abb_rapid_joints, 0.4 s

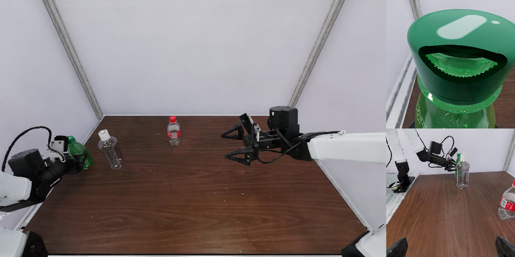R joints 24 91 50 17 -62 -20, 293 -103 197, 2 98 -20, 100 -2 -2, 92. L joints 21 89 16 50 22 8, 356 473 75, 93 -4 -35, -3 -100 2, 53. Camera -80 7 575, 77 0 -63, 0 -100 0
T_ROB_R: MoveAbsJ [24.4,91.3,50.3,17.3,-62.3,-20.2], vmax, fine, tool0;
T_ROB_R: g_MoveTo 92.5;
T_ROB_L: MoveAbsJ [21.4,89.0,16.3,50.1,22.1,7.7], vmax, fine, tool0;
T_ROB_L: g_MoveTo 53.2;

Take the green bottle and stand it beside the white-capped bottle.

T_ROB_R: g_MoveTo 92.7;
T_ROB_L: MoveAbsJ [21.4,89.1,16.5,49.0,21.7,7.4], vmax, fine, tool0;
T_ROB_L: g_MoveTo 92.4;
